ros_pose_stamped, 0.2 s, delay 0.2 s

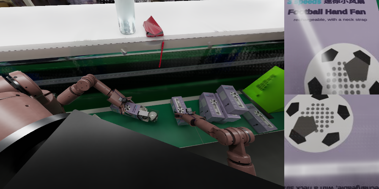R 438 -134 72, 62 30 -73, 43 -90 -1, 78. L 323 185 100, 2 -72 -69, -100 -3 1, 78. Base. Head 20 53. Camera 57 22 681, 57 21 -79, 33 -94 -1
right_pose: {position: {x: 0.4379, y: -0.1340, z: 0.0715}, orientation: {x: -0.907, y: -0.205, z: -0.359, w: 0.085}}
right_gripper: {position: 0.0776}
left_pose: {position: {x: 0.3235, y: 0.1847, z: 0.1002}, orientation: {x: 0.661, y: -0.640, z: 0.279, w: 0.274}}
left_gripper: {position: 0.0778}
base: {forward: 0.0000, left: 0.0000, turn_left: 0.000}
head: {pan: 0.340, tilt: 0.918}

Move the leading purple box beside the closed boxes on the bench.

right_pose: {position: {x: 0.4763, y: -0.2009, z: 0.0624}, orientation: {x: -0.922, y: -0.110, z: -0.368, w: 0.045}}
right_gripper: {position: 0.0744}
left_pose: {position: {x: 0.3153, y: 0.0909, z: 0.0882}, orientation: {x: 0.646, y: -0.653, z: 0.278, w: 0.281}}
left_gripper: {position: 0.0745}
base: {forward: 0.0000, left: 0.0000, turn_left: -0.001}
head: {pan: 0.339, tilt: 0.918}
